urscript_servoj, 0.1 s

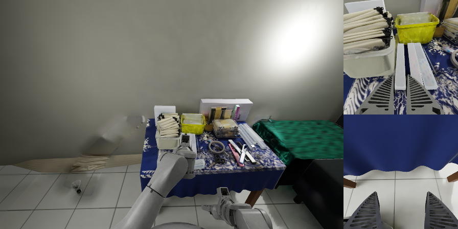R joints -68 1 0 -102 0 -55 1, 417 -217 -217, 49 2 -87, 0 -100 -3, 119. L joints 41 -6 33 -99 -26 55 45, 608 -43 24, 76 -4 -65, -12 -99 -7, 32. Base. Camera 41 26 633, 85 -1 -53, -2 -100 0
servoj([-1.1955, 0.0188, 0.0033, -1.7887, -0.0029, -0.9569, 0.0170]) # right
rq_move(2) # right
servoj([0.7113, -0.0984, 0.5815, -1.7225, -0.4550, 0.9604, 0.7874]) # left
rq_move(188) # left
set_base([0.000, 0.000, 0.0000])

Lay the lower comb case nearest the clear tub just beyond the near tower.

servoj([0.7113, -0.0955, 0.5834, -1.7156, -0.4532, 0.9508, 0.7838]) # left
rq_move(184) # left
set_base([0.000, 0.000, -0.0002])
